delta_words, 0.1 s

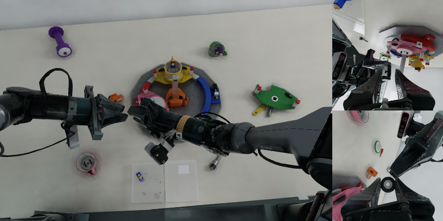R -100 557 259, -86 31 41, -28 -95 13, 29. L -139 549 258, 82 55 15, -34 25 91, 27. Camera 695, -4 90 43, 100 4 0

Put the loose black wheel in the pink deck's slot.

R right 0 tipaway 0 close 29 L right 6 down 8 away 1 tipaway 1 tipleft 1 open 1
